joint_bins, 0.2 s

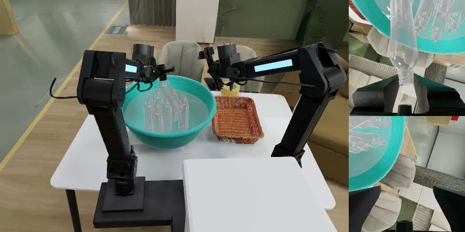R joints 29 88 56 9 6 81, 422 -37 388, 84 36 -40, 29 32 90, 86. L joints -11 80 51 -1 12 -13, 409 135 365, 78 -37 -51, 25 92 -30, 22. Camera -466 128 847, 78 -5 -62, -5 -100 1

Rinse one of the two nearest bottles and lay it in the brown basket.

127 131 130 130 120 142 255 137 107 112 142 132 105 0
